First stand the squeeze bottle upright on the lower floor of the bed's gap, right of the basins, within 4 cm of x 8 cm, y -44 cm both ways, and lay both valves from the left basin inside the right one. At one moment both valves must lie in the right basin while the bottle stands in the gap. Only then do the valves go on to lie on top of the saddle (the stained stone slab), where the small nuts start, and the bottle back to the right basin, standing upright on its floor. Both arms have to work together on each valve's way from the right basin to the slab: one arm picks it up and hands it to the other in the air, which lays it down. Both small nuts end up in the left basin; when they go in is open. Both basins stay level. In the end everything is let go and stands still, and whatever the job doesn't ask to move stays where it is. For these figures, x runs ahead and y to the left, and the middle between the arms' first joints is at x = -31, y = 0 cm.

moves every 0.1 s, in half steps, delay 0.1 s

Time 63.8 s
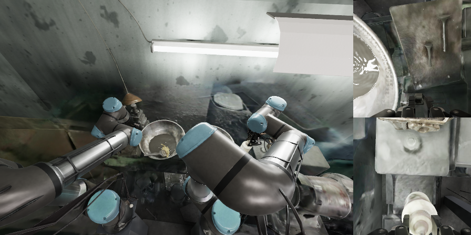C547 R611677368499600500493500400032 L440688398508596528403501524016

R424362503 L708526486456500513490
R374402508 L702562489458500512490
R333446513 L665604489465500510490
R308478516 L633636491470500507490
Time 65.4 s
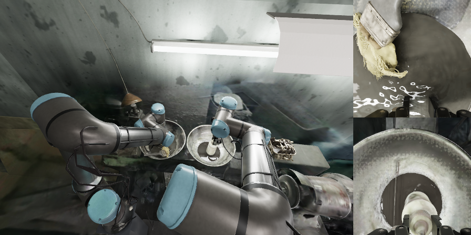C547 R561690372500600500493500400032 L477720396500600500403500524029

R496536499500500500523
R496522499500500500523
R499512499500500500523
R499508499500500500523
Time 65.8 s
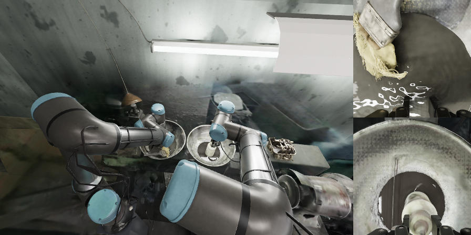C547 R560694372500600500493500400032 L477721395500600500403500524029

R499504499500500500522
R499504499500500500508
hold
hold
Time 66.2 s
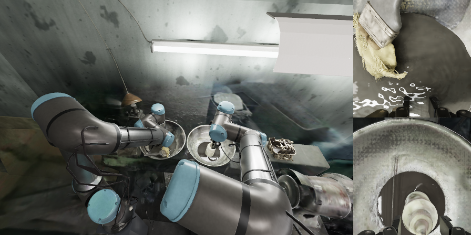C547 R560694372500600500493500400055 L477721395500600500403500524029

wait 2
R500476500 L500476500
R500452500 L501454501
R496412501 L493406501
R492380503 L486366503
R480362503500500500512 L463334503500492500508
R472354503500500500512 L445314505500484500508
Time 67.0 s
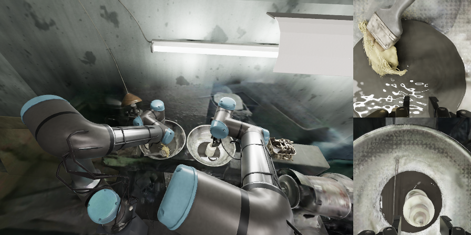C547 R560686372500600500493500400055 L476711395500600500403500524029

R470372502500500500515 L425306505500480500514
R472390500501500499515 L414304505500476500514
R480424500501500499508 L412316503500476500511
R487450499 L415328503500478500511
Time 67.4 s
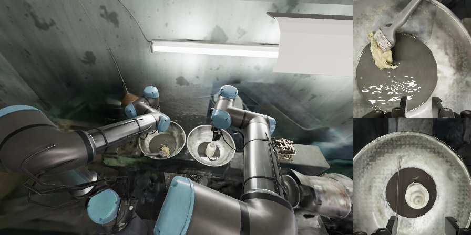C547 R556671373500600499494499400067 L469689396500600499401500517040

R493472499 L428356502500482500508
R497484500 L441380503500484500507
R499490501 L459418502500490500500
R500494500 L473448502500494500500
